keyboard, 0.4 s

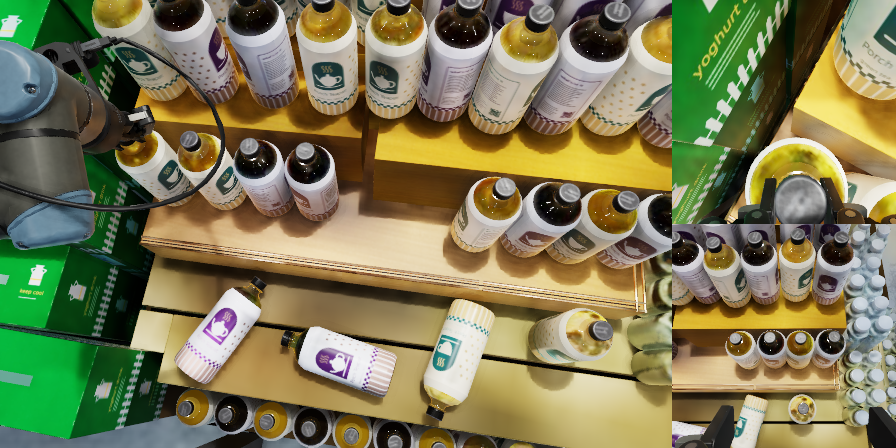R 331 249 60, 6 88 48, 99 2 -15, 88. L -371 627 361, -14 93 35, 93 0 37, 31. Camera 953, -6 95 32, 100 6 0

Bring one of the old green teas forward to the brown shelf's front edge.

L> a3 f2 s21 x31
